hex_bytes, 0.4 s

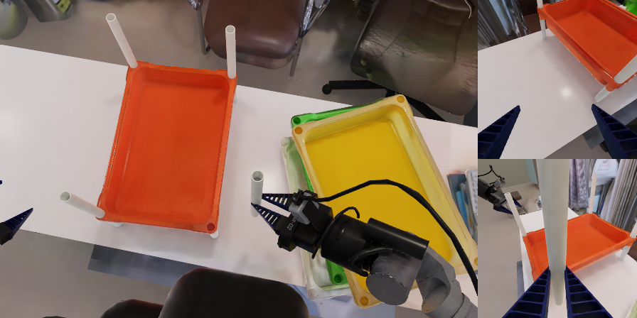R 39 792 158, -83 30 46, 51 9 86, 21. L -515 889 186, 50 59 63, 79 -1 -62, 103. Camera 1123, 0 95 30, 100 0 0

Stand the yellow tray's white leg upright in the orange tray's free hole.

7D673F8E58778447A3FFF800800800800800800000
